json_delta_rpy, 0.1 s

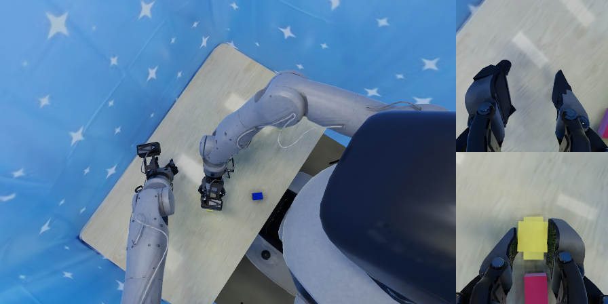R 299 146 54, -34 69 -64, 90 44 0, 29. L 513 118 125, 41 -40 -82, -70 -71 0, 39. Camera 260 88 1032, 10 -14 -98, -82 -57 0

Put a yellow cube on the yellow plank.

{"right": {"position": {"x": -0.9, "y": -0.4, "z": -2.5}, "rotation": {"roll": -0.3, "pitch": -0.2, "yaw": 0.4}, "grip": 0.15}}
